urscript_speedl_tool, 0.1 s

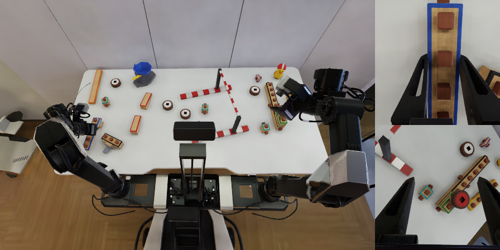R 303 580 405, -31 71 63, 64 -34 69, 68. L -446 809 422, 5 87 49, 99 1 -12, 31. Camera 859, -2 88 47, 100 2 0

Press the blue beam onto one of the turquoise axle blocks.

speedl(in_tool([0.000, 0.000, 0.000, 0.00, 0.00, 0.00]), a=5) # right
rq_move(74) # right
speedl(in_tool([-0.006, 0.005, 0.007, 0.07, -0.03, -0.15]), a=5) # left
rq_move(255) # left
